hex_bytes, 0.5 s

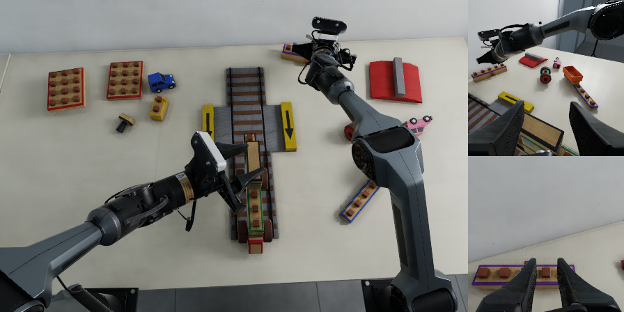R 247 737 693, 24 50 83, 96 -1 -27, 25. L 27 617 287, 84 25 49, 50 1 -87, 55. Camera 827, 0 90 43, 100 0 0

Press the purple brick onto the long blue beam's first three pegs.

7977F789E800800800BD480080080080080080070A
